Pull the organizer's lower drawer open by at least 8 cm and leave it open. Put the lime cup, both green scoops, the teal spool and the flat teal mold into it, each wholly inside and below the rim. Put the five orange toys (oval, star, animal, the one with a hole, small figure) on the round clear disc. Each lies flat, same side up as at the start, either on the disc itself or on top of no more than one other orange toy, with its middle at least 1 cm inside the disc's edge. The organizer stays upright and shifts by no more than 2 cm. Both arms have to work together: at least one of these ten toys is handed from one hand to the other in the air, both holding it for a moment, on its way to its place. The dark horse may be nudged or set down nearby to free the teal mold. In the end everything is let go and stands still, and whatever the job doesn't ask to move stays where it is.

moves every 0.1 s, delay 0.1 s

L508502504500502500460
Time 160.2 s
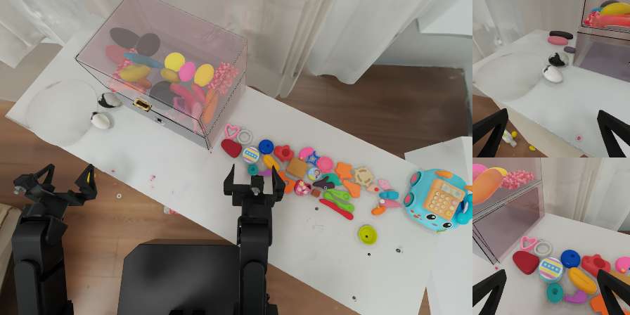C577 R512641280503535594600498498099e521653163 L393642279498536593600502502099e383653162

R501498500 L516505508500505500460
R501497501 L534511516500510499469
R501498500 L546515525501514499490
R501498500 L556518530501516498500
R501498500 L560521531499517498500
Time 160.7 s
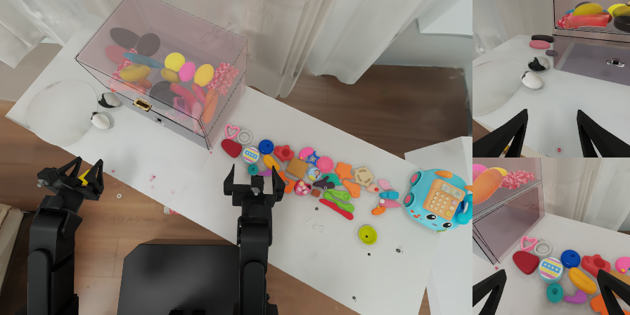C577 R512641280503535594600498498099e521653163 L406644285511532594599503487054e383653168

L562522532499517497500
L562520533500517497500
L551518531498513498500
L543516530498510499500
L528509523499505498500
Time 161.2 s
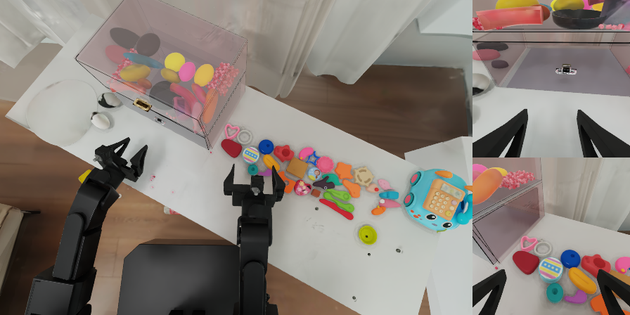C577 R512641280503535594600498498099e521653163 L432652299536530588592502462054e386652185

L517507517498502499500
L509505507
L507502504
L506500502
L506499502
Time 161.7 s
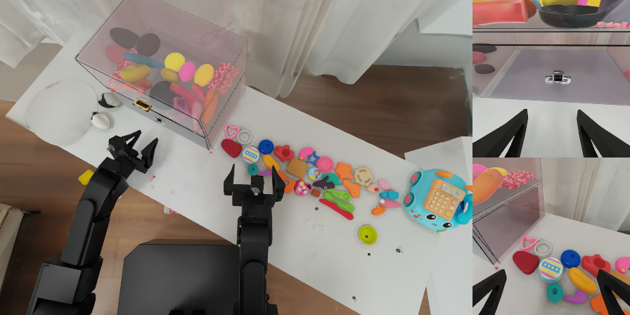C577 R512641280503535594600498498099e521653163 L436654304539531587591501459054e388651191

L506499502
L506499502
L505499501
L502500500
hold
hold
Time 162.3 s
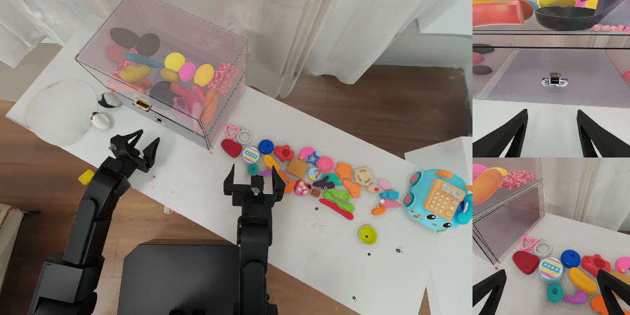C577 R512641280503535594600498498099e521653163 L438654305539530587591501459054e389650193

L504499507
L508498513500501500500
L512497521500502500500
L513497524
L509501519
L507503511e499494515
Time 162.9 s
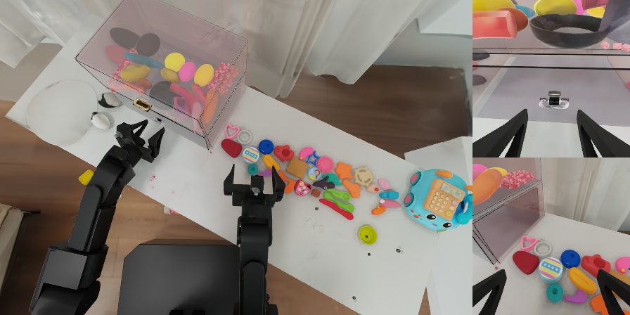C577 R512641280503535594600498498099e521653163 L442652313541530586590501457054e391648200

L502505504e495496507
L500504500
L495502500
L495502500
L495502500
L495502500
L495502500
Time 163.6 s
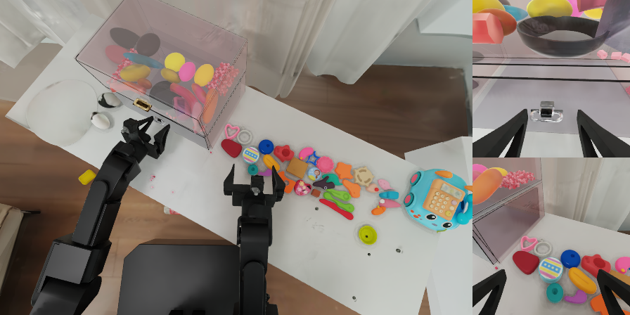C577 R512641280503535594600498498099e521653163 L445652314541530586590500457054e392647203

L495501500
L497501500
hold
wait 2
L499500500500501500492
L499500500500501500492
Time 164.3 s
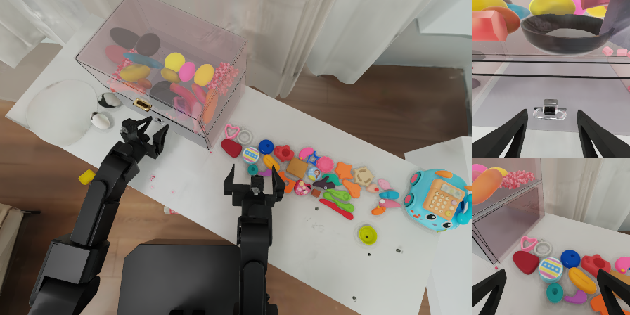C577 R512641280503535594600498498099e521653163 L444653314541531586590500457053e391647203

L498500501500500500485
L500500500500500500485
L501499500500500500485
L502500500500501500485
L502499500500501500492
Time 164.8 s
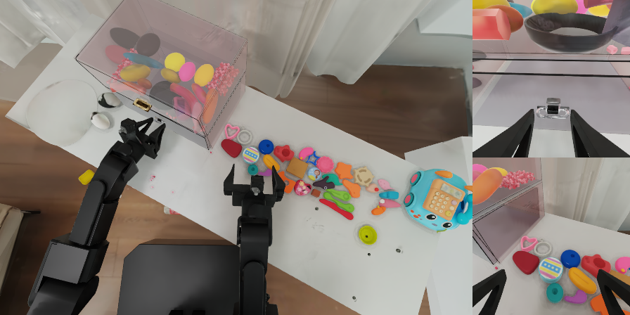C577 R512641280503535594600498498099e521653163 L443653315541531586590500457040e391647203

L502500500500501500492
L502499500500500500492
hold
L502499500
hold
L499499496
L497499492
L493500481
L488499473
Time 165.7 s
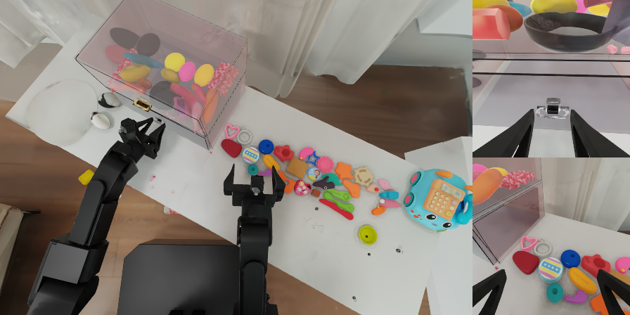C577 R512641280503535594600498498099e521653163 L442653314541532586590500457040e390647202

L484499464
L483499461
L482499459
L482499459
L483499459
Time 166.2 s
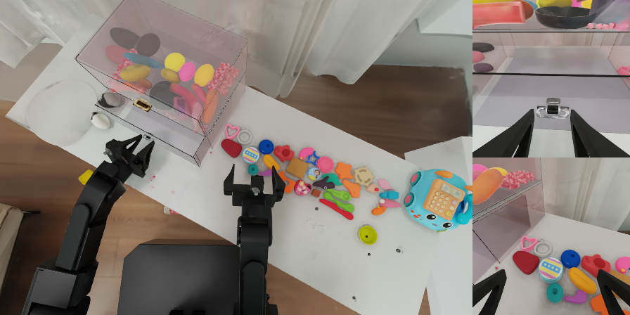C577 R512641280503535594600498498099e521653163 L435653299541531586590501457040e384651188

L483499459
L483499461
L484499462
L487499467
L489499471
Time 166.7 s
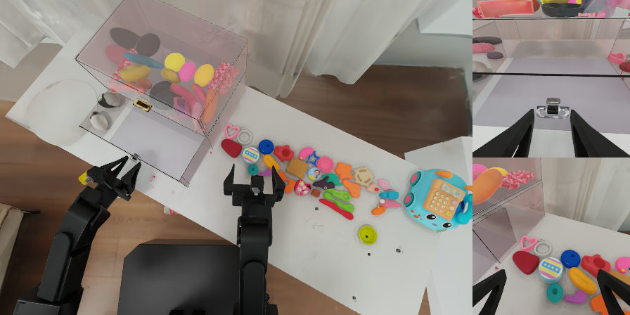C577 R512641280503535594600498498099e521653163 L427653284541531586590501457040e378652173

L493499480
L496499485
L499499490
L499499492
L500499493
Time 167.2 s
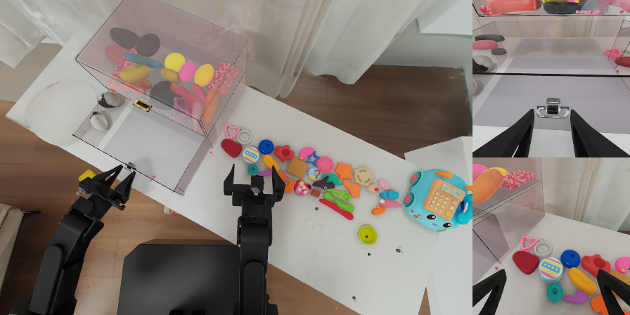C577 R512641280503535594600498498099e521653163 L425653278541531586590501457040e375651166

L500499493
L500499493
L500500493
L500500495
L501500497
L501500498
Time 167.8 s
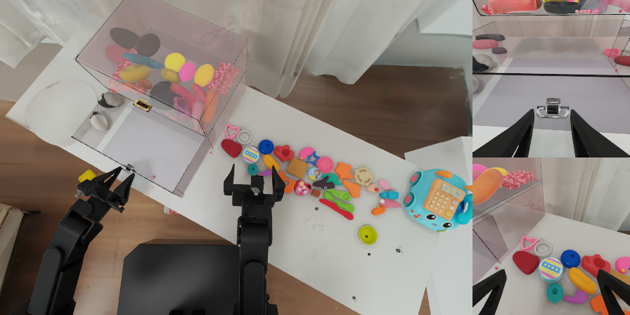C577 R512641280503535594600498498099e521653163 L424653277541531586590501457040e375651165

L502500499
L502500499
L502500499
hold
R501502500498498499460 L501500499500501499516
R501503501497495498460 L501500499500501500516
R503504501494490497460 L499500501500500501512
R507505502492486494477 L495500503
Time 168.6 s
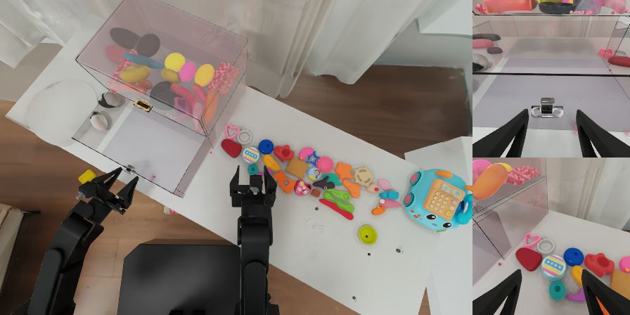C577 R511642279498539592600498503057e524652164 L426653276543531585589499455053e375651165

R510505504491484492493 L495500503
R510509504489482492500 L496500503
R511510504488482492500 L494499497
R513511504488482492500 L492497492
R510511504488482492500 L487494481
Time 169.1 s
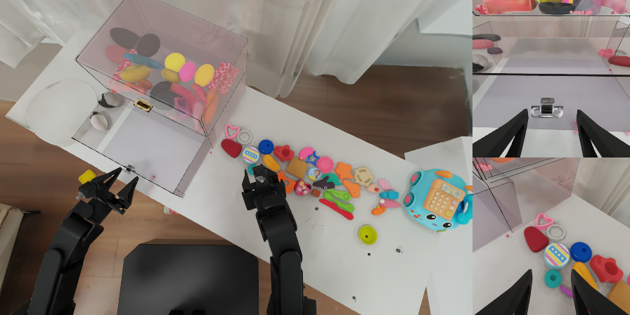C577 R513646279474556579593491536042e544645170 L426652275543531585589500455053e374651164

R511513504488482492500 L484493472
R510512504488482492500 L486493475
R512513504487483491500 L490494482
R511512504487482492500 L494495492
R512512505487482493500 L497497496
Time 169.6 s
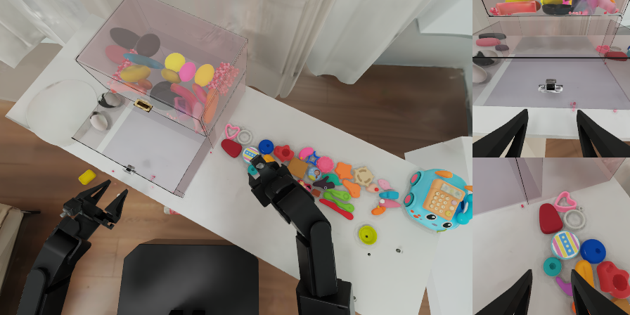C577 R514650279459574553573492568042e560632182 L420650266542531585590500456053e370649155

R513515504488484493500 L498499499
R513516504488486493500 L498499499
R510519502490490495500 L498499499
R510520504493493496500 L498499499
R508518501496497497500 L498500499
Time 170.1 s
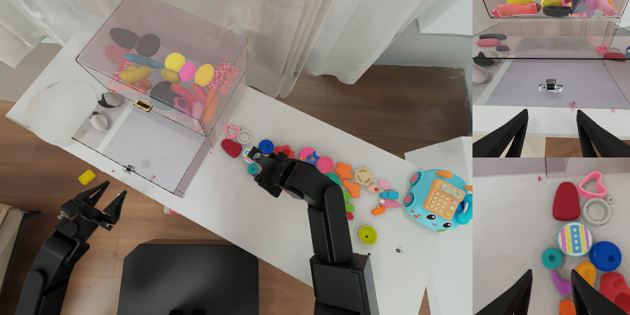C577 R517656280455585527550499586042e565623196 L420650266542531585590500456053e370649154

R506514501
R503507500
R502504500e503496501
R502503500e503496501
R503504498
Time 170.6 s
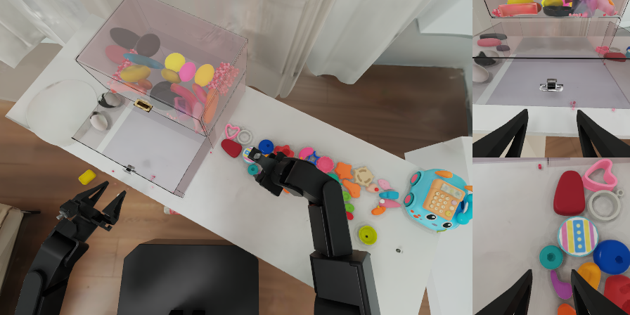C577 R517660280456586525549500587042e565622198 L420650265542531585590500456053e370649154

R505500501
R505500501
R504500501
R503500501
hold
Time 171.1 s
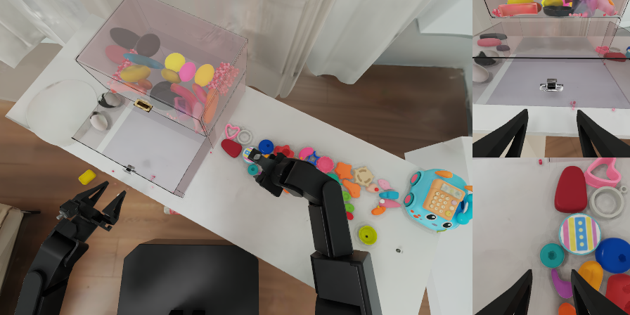C577 R518661280456587524549500587042e566621198 L420650265542531585590500456054e370649154

hold
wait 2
R498502501
R497504502
R494506502
R492506502
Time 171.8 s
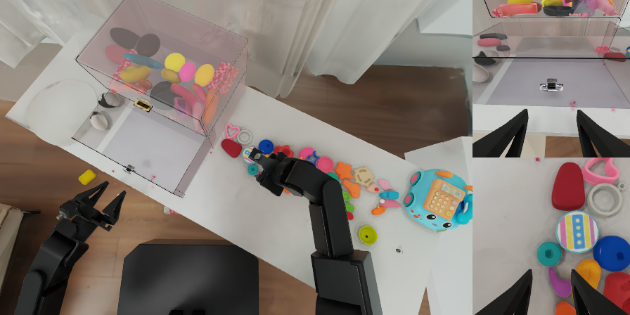C577 R519662281458587525550499587042e565621198 L420650265542531585590500456054e370649154

R492506502
R489507502
R488508502
R487508501
R489508501
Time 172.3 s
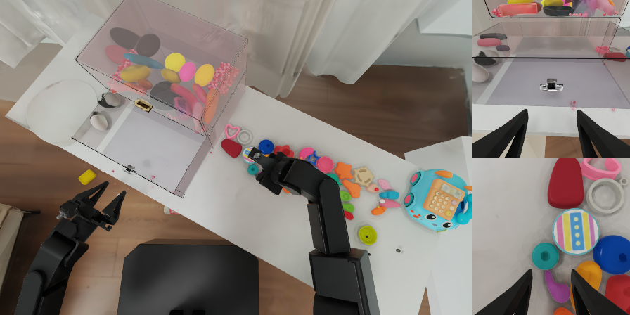C577 R519665282459588525550499586042e565622199 L420650265542531585590500456054e370649154

R489506501
R490506500
R491507500
R491509500
R491510499
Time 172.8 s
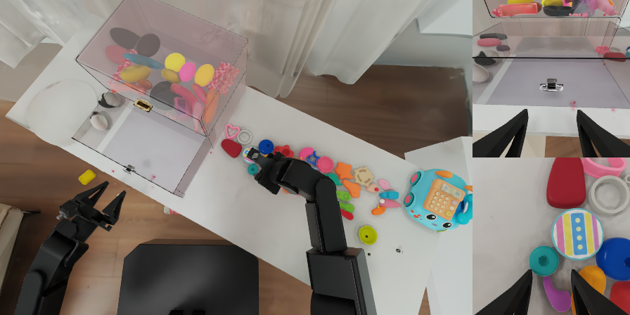C577 R518667282459587526550498586042e564623199 L420650265542531585590500456054e370649154

R490507498
R491508498
R491509498
R491508498
R500500500500500500500
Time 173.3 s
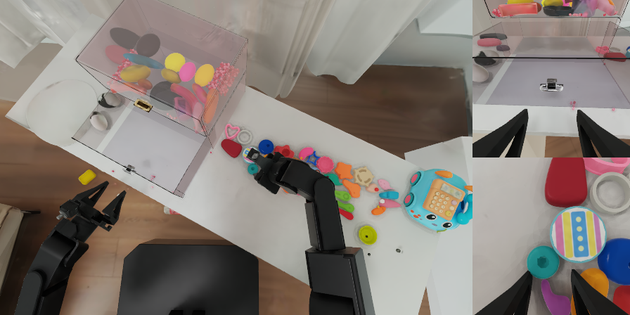C577 R518669283459587526550498587042e563623199 L420650265542531585590500456054e370649154

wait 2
R497501499
R498492502500499502500
R501484504501499503500
R495490502500500503500
R491501497498500502500
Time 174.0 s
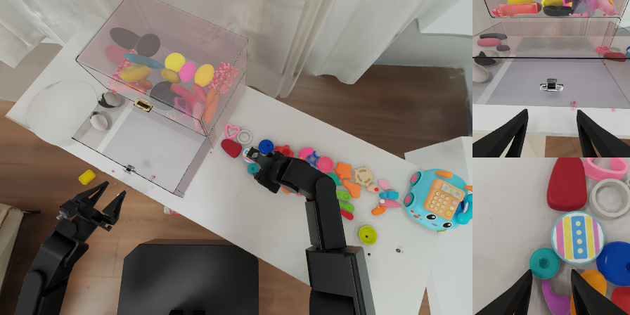C577 R518667283457587525549499587042e563623200 L420650265542531585590500456054e370649154

R487503494
R486501495
R488504495
R488505496
R489504497
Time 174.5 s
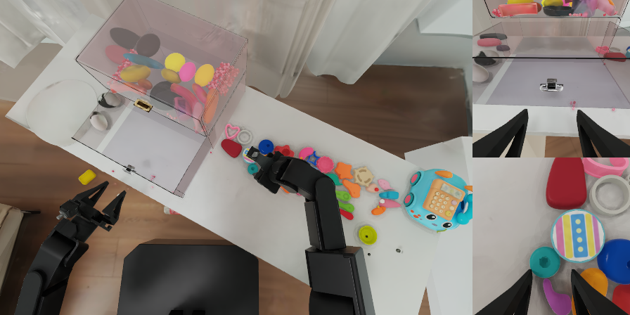C577 R517667283458587525551500586042e563623200 L420650265542531585590500456054e370649154

R492504497
R492503497
R492502498
R492502497
R492502497
R494502498
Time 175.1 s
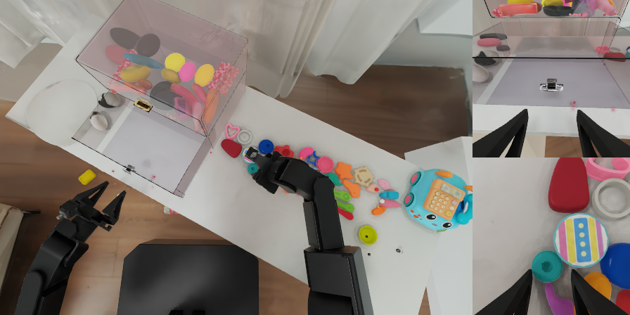C577 R516668282457587524550501586042e562623200 L420650265542531585590500456054e370649154

R497501499
hold
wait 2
R500501500
R500503501501500499500
R501504500
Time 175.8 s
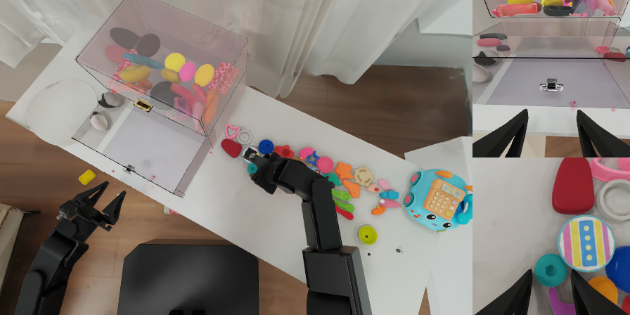C577 R515669282457587524550501587042e562624200 L420650265542531585590500456054e370649154

R501504500
R501504499
R501504499
R500503499
R501503499
R500503499
R500503499
R500503499
R500503499
R500500500
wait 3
R499500500500500500495
R500500500500500500495
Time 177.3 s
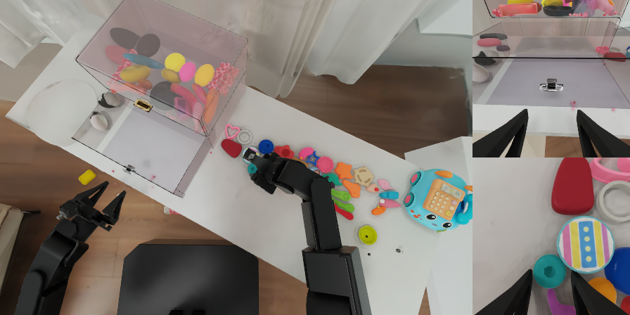C577 R515669282457587525549499587041e562624200 L420650265542531585590500456054e370649154

R500500500500500501490
R500500500500500500490
R501500500500500500490
R501500500500500500490
R501500500500500500495
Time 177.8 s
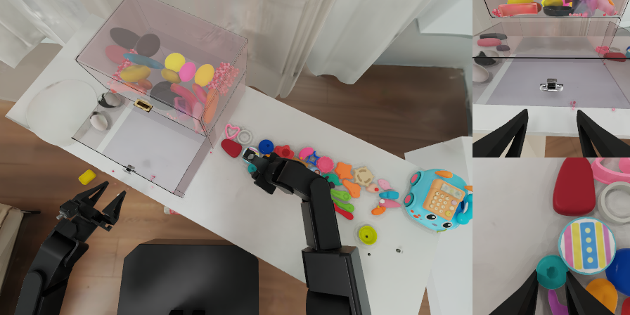C577 R515669282457587525549499587028e562624200 L420650265542531585590500456054e370649154

R501500500500500500495
R501500500500500500495
R501500500500500500505
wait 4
R503489503502500499500
R506477506503500499500
R499463504503500500500
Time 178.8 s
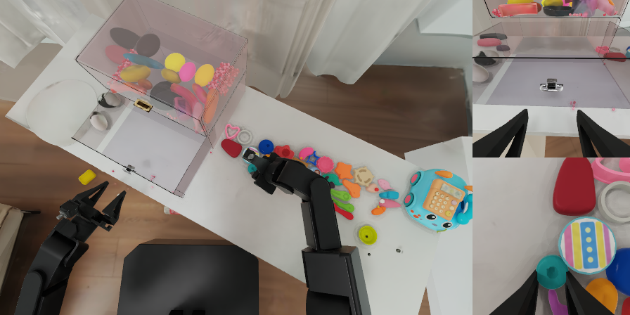C577 R515669282457587524549500587028e562624200 L420650265542531585590500456054e370649154

R496452503504500500500
R481449495505498499500
R469451488504498500500
R454454479503496501500
R446459474503496501500e503493507
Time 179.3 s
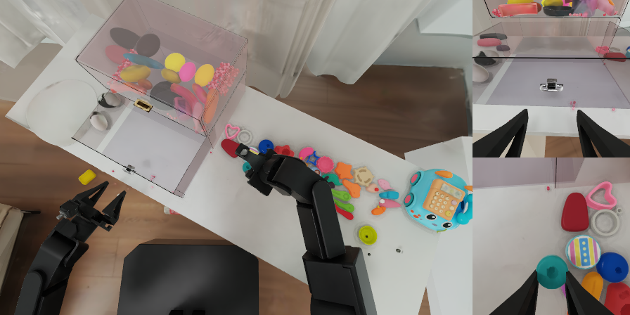C577 R509651279458588525552500586028e563622200 L420650265542531585590500456054e370649154

R438462470503495502500e500492512
R440462466502493499500
R446456477504495501500
R439457482505495503500e480497532
R437469495504495503500e474492541
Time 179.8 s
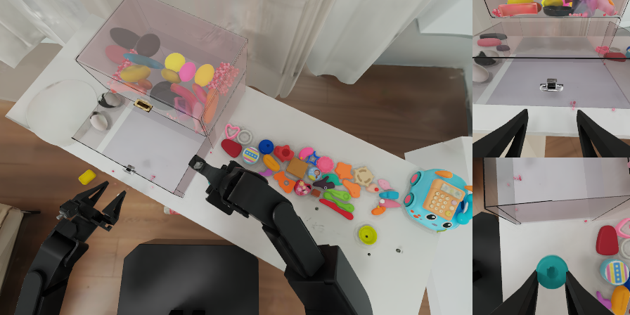C577 R484637268458588523551502586028e559622206 L420650265542531585590500456054e370649154

R443479507505494500500
R441490524503496501500
R441499532501497501500e457486547
R446504540e460477547
R450504541500499497500
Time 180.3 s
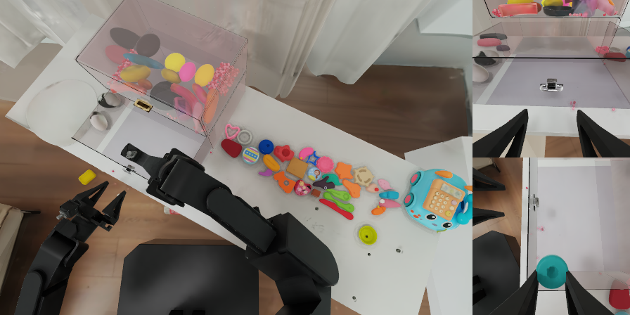C577 R455631275454586523545500589028e541619226 L420650265542531585590500456054e370649154

R446505539
R443505539500499500500
R447506538e452470533
R451507540500500499500e451466530
R462515533500499497500
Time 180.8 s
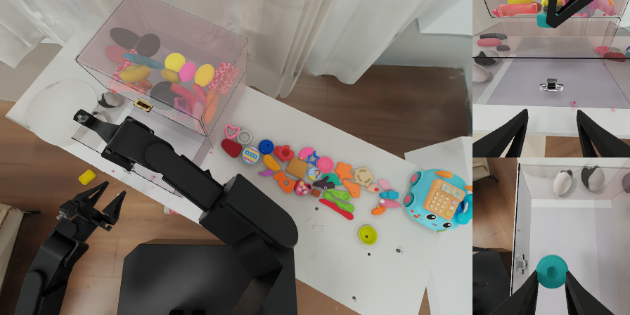C577 R429634293453585523543499590028e519610242 L420650265542531585590500456054e370649154

R467525526
R482541516
R492550510
R497550505
R497551500
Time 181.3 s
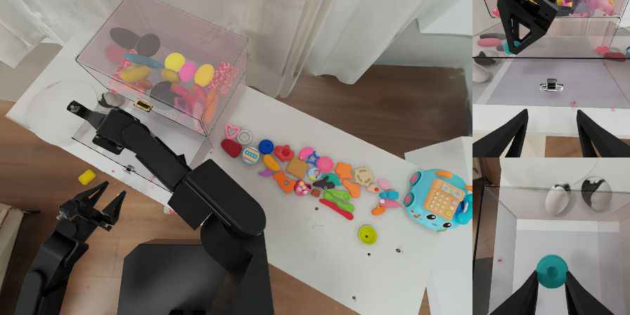C577 R417649303454585524543498590028e504605247 L420650265542531585590500456054e370649154

R496539499
R497529500
R498516501
R498510499
R497504498
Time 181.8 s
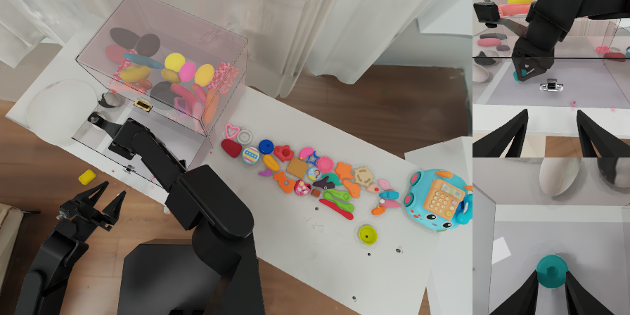C577 R417665303455586523544499590028e499608245 L420650265542531585590500456054e370649154

R496501498
R495499498
R495498498
R495497498501499500514
R496497498501499500514
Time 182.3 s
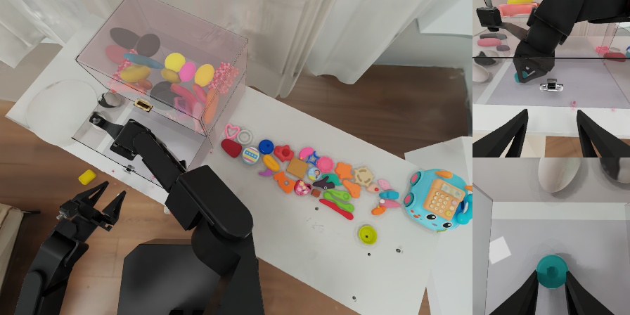C577 R417666303455586523544499590029e498608245 L420650265542531585590500456054e370649154

R495497498500499501511
R497499499
R498499499
hold
hold
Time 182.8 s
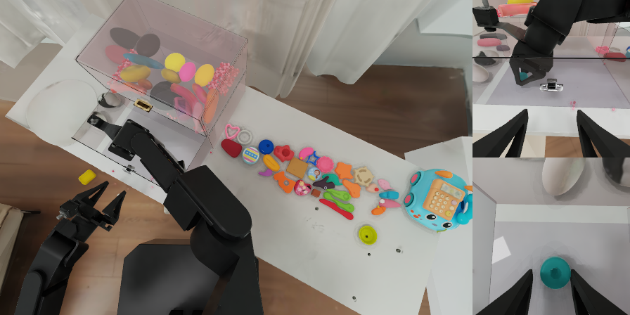C577 R416666303455586523543499590041e498608245 L420650265542531585590500456054e370649154

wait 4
R503485504501500501500
R505470508502501502500
R504449506502500502500
R509436507
R509430503503500502500
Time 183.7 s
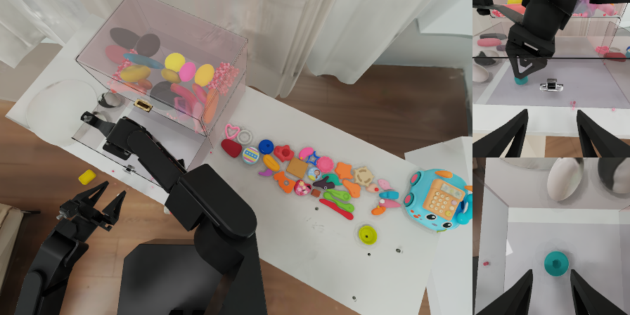C577 R417656302456587521543500590041e502607246 L420650265542531585590500456054e370649154

R509433496503499503500
R524453485502499502500
R537468479501499500500
R552485472
R556497465500499500500
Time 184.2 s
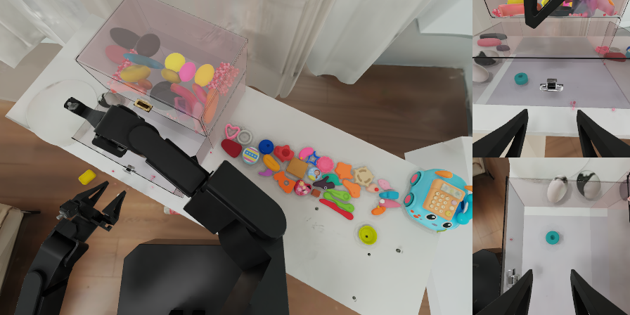C577 R428634296456587522543499590041e517604245 L420650265542531585590500456054e370649154

R560500462
R559495465e565496474
R559491467501500501500e566487474
R564493467502499497500
R559494465
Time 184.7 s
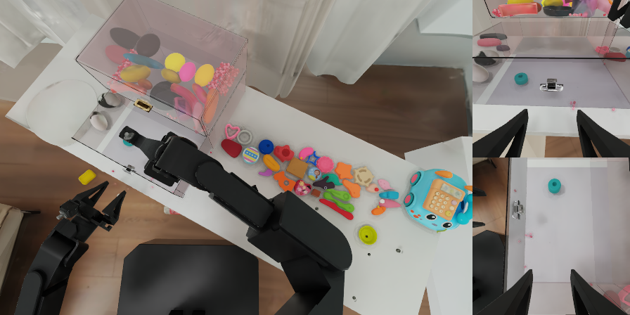C577 R458634281457588521544500590041e547606232 L420650265542531585590500456054e370649154

R558498463
R562497469500501499524e556475457
R564498472500502498524e554467455
R567504476500501496515
R565511477498500496500
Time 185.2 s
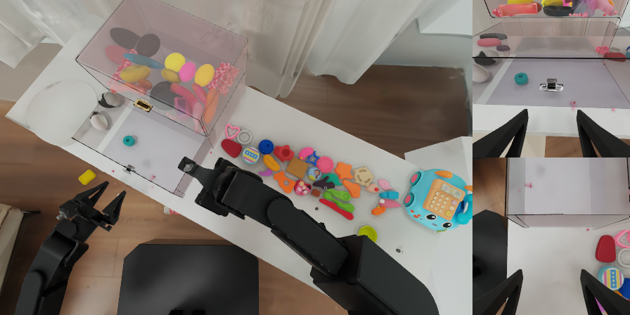C577 R488634266458588521544499590064e573597212 L420650265542531585590500456054e370649154

R567514481497502496500
R569512486498504496500
R571513487497504496500
R573515487497504495500
R575514488497505495500
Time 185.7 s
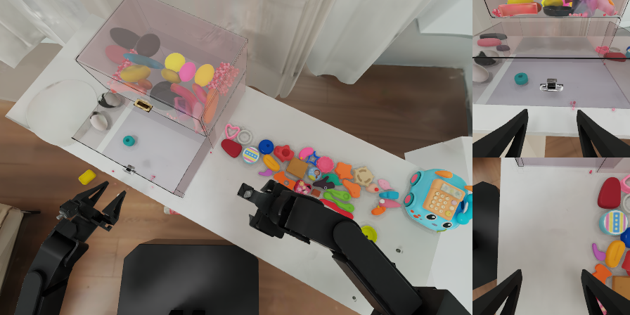C577 R517640255462591517542501591065e587583191 L420650265542531585590500456054e370649154

R576514488498505494500
R576515488498505494500
R576514487498505494500
R576514487498505494500
R577514486497506494500
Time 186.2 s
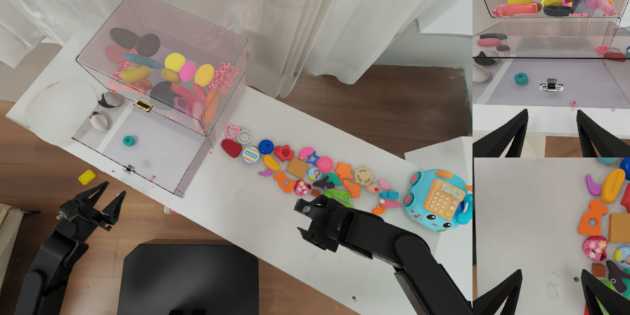C577 R549647247467593515544501590065e592569179 L420650265542531585590500456054e370649154

R577514486497506494500
R578514485498505494500
R576514485498505495500
R574514484497506495500
R560516488498506495500
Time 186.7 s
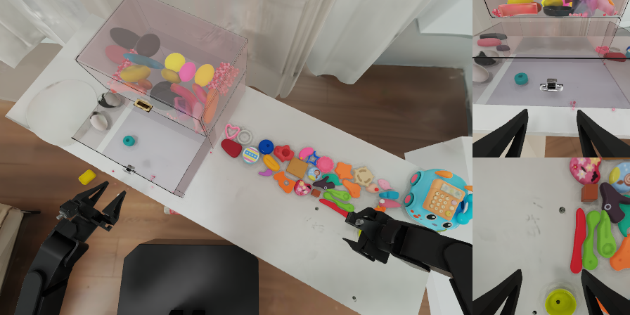C577 R581654240473595514545500589065e593565175 L420650265542531585590500456054e370649154

R545520491498505496500e500515502
R524518494498502499500e499516502
R507516503501503501500
R502506505
R501501502
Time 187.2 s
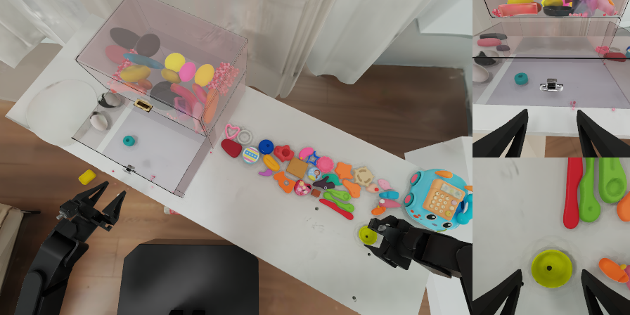C577 R596662236478597512549501587065e593568175 L420650265542531585590500456054e370649154

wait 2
R498503502
R496505502
R494506503
R492508502
R492508503
